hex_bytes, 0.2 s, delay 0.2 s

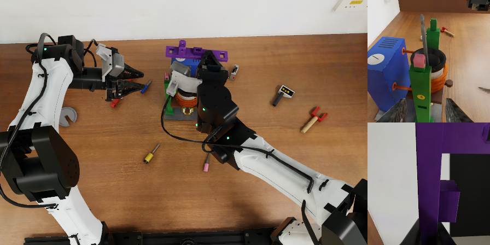R 64 476 367, 2 1 100, 10 -99 1, 10. L -117 557 347, 94 31 14, 15 -1 -99, 37. Camera 787, 1 93 37, 100 -1 0

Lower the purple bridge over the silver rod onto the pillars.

7FD79D80080D8007F3FFF8028017ED8158078239FF
